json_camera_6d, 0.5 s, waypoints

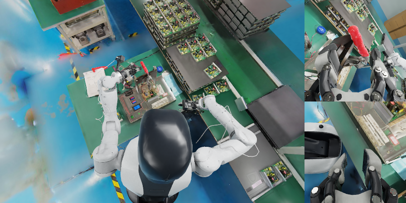R 228 50 1116, -81 17 56, 1 -95 31, 33. L -106 -239 963, 74 -48 48, 61 16 -78, 61. Camera 1299, 1 -31 -95
{"right": {"position": [0.228, 0.050, 1.116], "rotation": [-0.581, -0.258, -0.772, 0.014, -0.951, 0.307], "gripper": 0.033}, "left": {"position": [-0.106, -0.239, 0.963], "rotation": [-0.293, -0.865, -0.406, 0.610, 0.158, -0.777], "gripper": 0.061}}

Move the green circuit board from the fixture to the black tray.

{"right": {"position": [0.227, 0.050, 1.116], "rotation": [-0.581, -0.258, -0.772, 0.014, -0.951, 0.308], "gripper": 0.032}, "left": {"position": [-0.167, -0.126, 0.963], "rotation": [-0.119, -0.848, -0.517, 0.663, 0.320, -0.677], "gripper": 0.060}}
